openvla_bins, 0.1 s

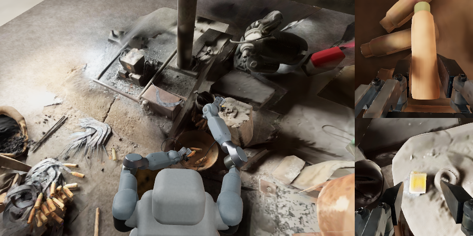R 354 -95 1523, 47 -15 87, 78 54 -32, 48. L 101 323 1643, 44 14 89, 62 67 -41, 28. Camera 1614, 2 -53 -85

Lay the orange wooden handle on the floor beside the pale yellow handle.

128 128 128 128 128 128 117 119 121 118 128 128 127 0
